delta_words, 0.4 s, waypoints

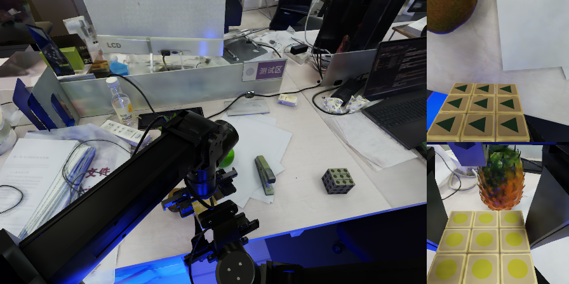R -13 497 198, -43 29 85, 89 2 45, 56. L -23 485 220, -2 100 0, 89 2 45, 56. Camera 603, 0 76 65, 100 0 0

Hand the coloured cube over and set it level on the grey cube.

R right 4 down 12 cw 1 tipright 3 close 11 L down 1 near 1 tipaway 0 open 24
